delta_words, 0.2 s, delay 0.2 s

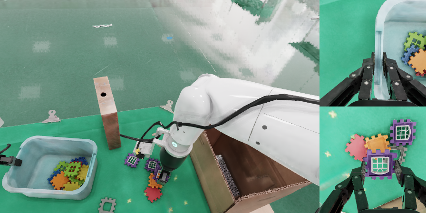R 73 662 243, -7 100 3, 27 -1 96, 50. L -408 637 255, 7 95 31, 100 -7 -3, 13. Camera 745, 8 77 64, 100 -10 0

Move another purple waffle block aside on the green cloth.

R right 46 down 25 near 16 tipaway 1 tipright 1 close 11 L close 10
